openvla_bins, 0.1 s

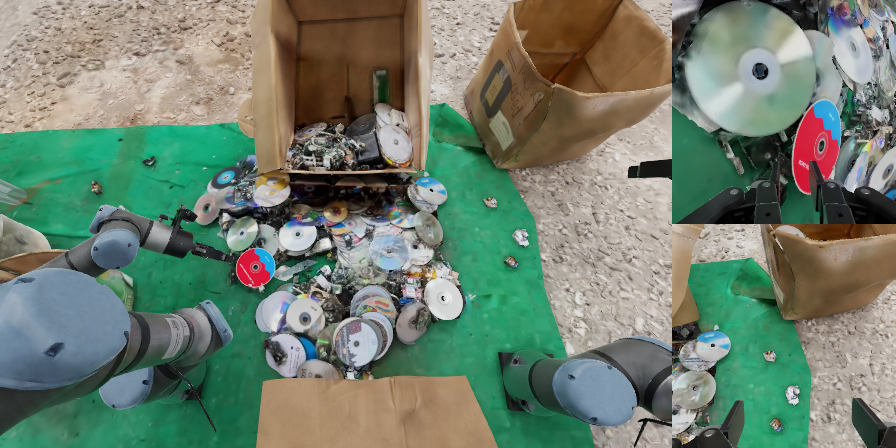R 583 -95 532, 2 -10 99, 100 2 -1, 88. L -324 102 865, 72 36 60, 63 1 -77, 28. Camera 895, -2 -40 -92

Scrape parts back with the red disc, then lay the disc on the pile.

128 128 128 128 128 128 255 129 129 128 128 128 127 81
